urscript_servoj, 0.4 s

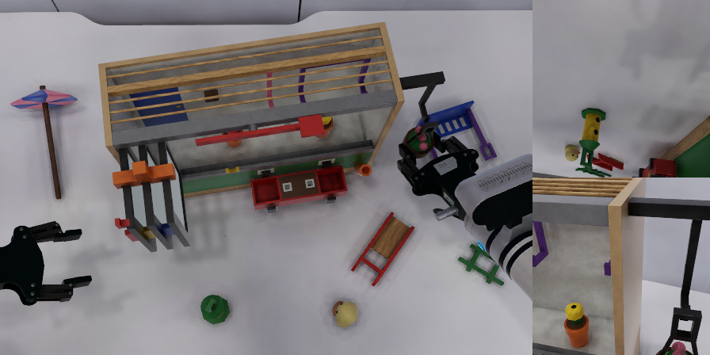R joints 40 73 -5 93 -52 -47 -38, 424 -201 125, 78 34 -52, 40 -92 0, 37. L joints -40 -73 35 -42 129 83 153, 281 240 142, 21 -84 -50, 95 30 -10, 54. Camera 156 4 868, 30 0 -96, -1 -100 0
servoj([0.7000, 1.2689, -0.0879, 1.6196, -0.9063, -0.8135, -0.6674]) # right
rq_move(80) # right
servoj([-0.7064, -1.2672, 0.6082, -0.7279, 2.2468, 1.4471, 2.6744]) # left
rq_move(3) # left

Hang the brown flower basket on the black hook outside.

servoj([0.7340, 1.2615, -0.0822, 1.6141, -0.8640, -0.7807, -0.6671]) # right
rq_move(135) # right
rq_move(2) # left
